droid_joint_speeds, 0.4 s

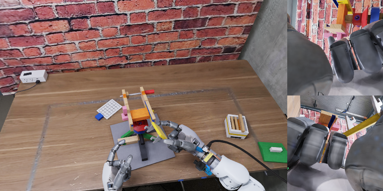R joints -82 -47 -17 -119 42 24 14, 367 -44 257, -11 96 25, -92 -19 35, 73, tips -68 -125 232, -67 -213 232, -26 -147 133, -5 -150 127, 11 -158 120. L joints 99 8 19 -110 -21 -37 2, 345 71 219, 40 -80 45, 88 19 -44, 75, tips -84 126 218, -84 215 217, -34 149 119, -14 153 120, 4 157 115. Camera 41 66 873, 64 -10 -76, -15 -99 0

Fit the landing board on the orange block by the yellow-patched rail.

[0.04, -0.36, 0.38, 0.13, 0.14, 0.02, 0.29, 0.67, 0.000, 0.000, 0.000, 0.000, 0.000, 0.000, 0.000, 0.000, 0.000, 0.000, 0.000, 0.000, 0.000, 0.000, 0.000, 0.00, 0.00, 0.00, 0.00, 0.00, 0.00, 0.00, 0.17, 0.000, 0.000, 0.000, 0.000, 0.000, 0.000, 0.000, 0.000, 0.000, 0.000, 0.000, 0.000, 0.000, 0.000, 0.000]
